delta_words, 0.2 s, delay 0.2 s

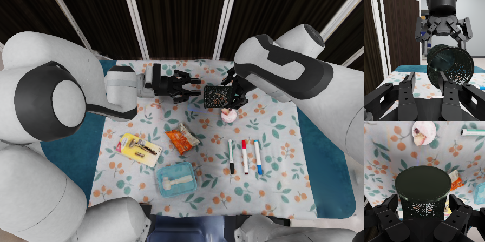R 142 670 350, -46 89 1, 0 1 -100, 81. L 43 692 394, 100 5 -1, -1 0 -100, 39. Camera 890, -1 94 35, 100 2 0

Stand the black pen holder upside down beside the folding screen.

R right 16 down 6 away 3 tipright 8 close 40 L left 69 up 16 near 11 tipleft 7 close 1
